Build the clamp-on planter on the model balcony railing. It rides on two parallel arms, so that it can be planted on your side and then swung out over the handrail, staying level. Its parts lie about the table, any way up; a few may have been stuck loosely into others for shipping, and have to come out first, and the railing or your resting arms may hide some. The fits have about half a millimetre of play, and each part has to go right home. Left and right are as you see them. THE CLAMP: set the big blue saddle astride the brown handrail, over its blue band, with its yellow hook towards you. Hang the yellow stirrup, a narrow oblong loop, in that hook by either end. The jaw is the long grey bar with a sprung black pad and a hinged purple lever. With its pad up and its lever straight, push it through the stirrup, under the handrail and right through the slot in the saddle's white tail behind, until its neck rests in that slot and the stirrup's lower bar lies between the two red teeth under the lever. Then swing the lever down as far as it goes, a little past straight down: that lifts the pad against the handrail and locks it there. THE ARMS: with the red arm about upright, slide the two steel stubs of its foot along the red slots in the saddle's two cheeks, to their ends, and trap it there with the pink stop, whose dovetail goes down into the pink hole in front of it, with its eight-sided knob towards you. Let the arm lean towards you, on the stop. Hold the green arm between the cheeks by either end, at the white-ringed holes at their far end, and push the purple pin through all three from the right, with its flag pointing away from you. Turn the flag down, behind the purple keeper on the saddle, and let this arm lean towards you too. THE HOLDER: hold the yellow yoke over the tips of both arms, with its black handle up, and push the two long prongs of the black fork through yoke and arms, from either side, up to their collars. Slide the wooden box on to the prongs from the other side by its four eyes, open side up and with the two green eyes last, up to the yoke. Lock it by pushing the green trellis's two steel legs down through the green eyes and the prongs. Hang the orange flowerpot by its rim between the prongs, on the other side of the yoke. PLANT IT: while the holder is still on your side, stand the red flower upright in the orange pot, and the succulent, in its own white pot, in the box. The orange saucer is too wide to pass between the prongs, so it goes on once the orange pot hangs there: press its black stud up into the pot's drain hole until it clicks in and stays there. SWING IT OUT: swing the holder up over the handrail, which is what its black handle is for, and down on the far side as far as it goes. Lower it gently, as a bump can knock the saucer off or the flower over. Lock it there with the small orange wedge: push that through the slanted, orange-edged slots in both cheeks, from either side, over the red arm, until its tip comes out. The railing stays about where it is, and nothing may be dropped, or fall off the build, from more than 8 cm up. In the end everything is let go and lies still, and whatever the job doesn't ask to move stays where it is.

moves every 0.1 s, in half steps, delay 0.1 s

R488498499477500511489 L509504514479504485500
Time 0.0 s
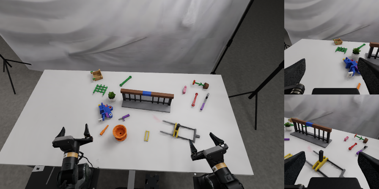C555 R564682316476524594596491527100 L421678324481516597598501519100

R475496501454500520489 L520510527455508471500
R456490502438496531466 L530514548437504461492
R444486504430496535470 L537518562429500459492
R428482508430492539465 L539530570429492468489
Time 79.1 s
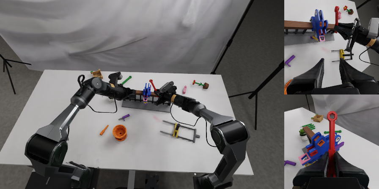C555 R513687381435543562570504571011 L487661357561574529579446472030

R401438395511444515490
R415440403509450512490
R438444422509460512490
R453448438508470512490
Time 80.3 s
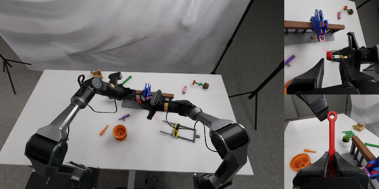C555 R494679357412536531535505594011 L487661357561574529579446472030

R497484503
R498496502
R500498502
hold
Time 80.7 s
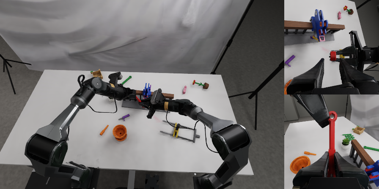C555 R493677357411534531535504594011 L487661357561574529579446472030

L511510505
L523520509
L526526512502500498500
L524528512
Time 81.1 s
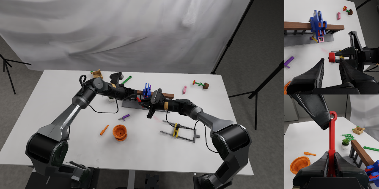C555 R493677357411533531535505594011 L489662358561574530579446472030

L521524509
L519518506
L517516506
L515516505
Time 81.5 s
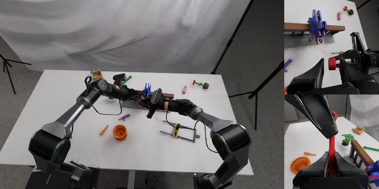C555 R493677357411533531535505594011 L492665359561573531579446471030

L515518505
L513516505
L510512502498500500471
L508508502498500500471
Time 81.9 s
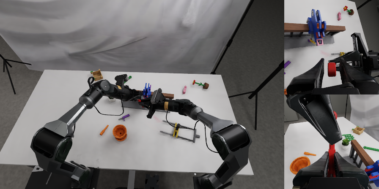C555 R493677357411533531535505594011 L494667360561573531579446471022

L506506501498500500486
L507506497496500499492
L507506497496500499492
L507506497498500500492
L507506497
L506504499
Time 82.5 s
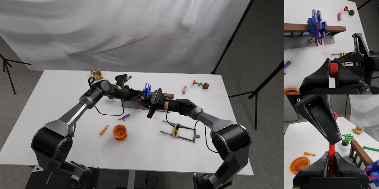C555 R494676357411533532535505594011 L494668361560573531580447471009

L505504497
L505504497
L505504497
L503502497
L503502497
L503502497
L503502497
R498500498500498500514 L503502497
R498500498500498500514 L503502497
R498500498500498500511
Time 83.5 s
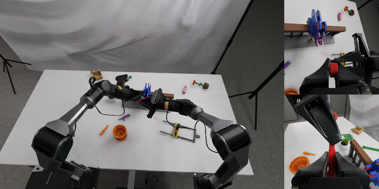C555 R493676357411533532535504594018 L495668360561574530579447471009

R504504501 L491496504
R505506503 L488492508
R503504503 L488492508
R524498495 L491492504
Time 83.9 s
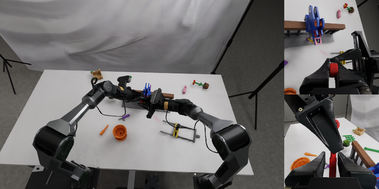C555 R493676357411533531534505594024 L496669360561574529579446471009

R541492489 L493492503
R570486489507504495500 L502522500497498522492
R588484493514506493500 L509550498494494546492
R610496523532512478500 L513558513502486562492
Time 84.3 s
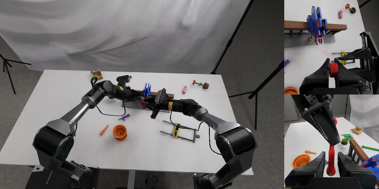C555 R500674356411533532535503594024 L495670360557577529582450473009

R624508549549518464500 L515556526513480569492
R629524566558520445505 L519530543530474558492
R631534575558522433505 L525504553540474548492
R626540576554522426506 L529486552542478534492
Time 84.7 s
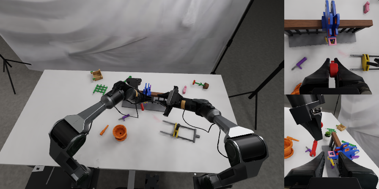C555 R518675364421539548540473587028 L498678363523589539597484480009

R625540573551520421500 L531476546540482523492
R621536573547516418505 L524480548526490512492
R617528570544514416500 L517486553515494505492
R614524569538512412505 L512492540507500504492
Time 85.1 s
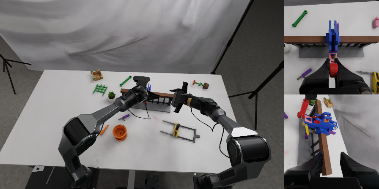C555 R537683376445551566526435571034 L503676369508583555599498488009

R612526568534510411500 L509494531508502502492
R609526564529508410500 L507494530510504500492
R605526561523506407500 L507494530511504498492
R600526557517504407500 L508494528511504498492
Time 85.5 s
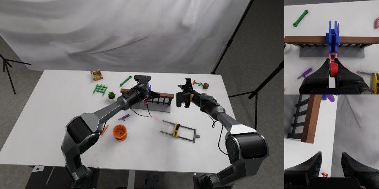C555 R554686387472556578491417556038 L503676370506584554599500489009

R592526554513502409500 L507494530511504498492
R579532549505496405500 L508494528509502498492
R572536545499492405500 L508494528509502498492
R559552540489486405500 L506494526509502498492
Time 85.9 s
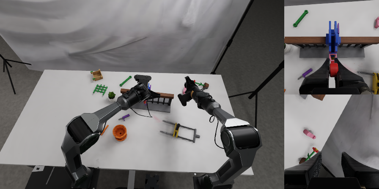C555 R570691396499557582450429549038 L503676370506584554599500489009

R551564536482486410500 L506494526509502498492
R534582532473482418500 L506494526509502498492
R520594527467480427500 L506494526509502498492
R503602521466478443500 L506496526509502498492
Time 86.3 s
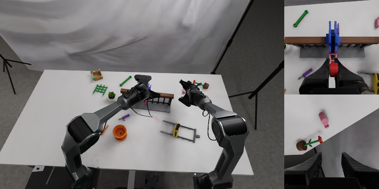C555 R577701402518560578418465546038 L503676370506584554599500489009

R492608517464478453500 L506494526511502498492
R489592512470482469500 L506494526511502498492
R488576508476486478500 L506494526509502498492
R496546501487492487500 L506496526509502498492
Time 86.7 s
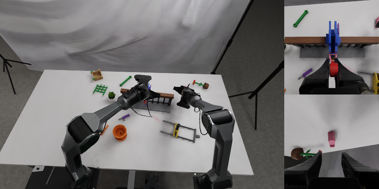C555 R575716406522569569407493537038 L503676370506584554599500489009

R502522498492498492500 L506494526511504498492
R507510497497502495500 L506494526511504498492
R507504497497502495500 L506496526509502498492
R509506496497502495500 L506496526509502498492
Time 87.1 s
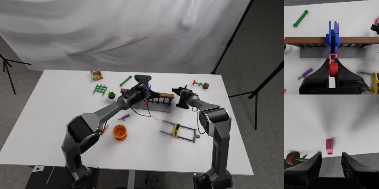C555 R574720406522571567406496534038 L503676370506584554599500489009

R509506496497502495500 L506496526509502498492
R507506495 L506494526511502498492
R505504497 L506494526509502498492
L506496526509502498492
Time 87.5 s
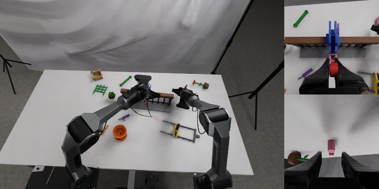C555 R575720406523571567406498535038 L503676370506584554599500489009

L506494526511502498492
L506494526511504498492
L506496526509502498492
R504516511 L506496526509502498492
R506528520502500498500 L506496526511504498492
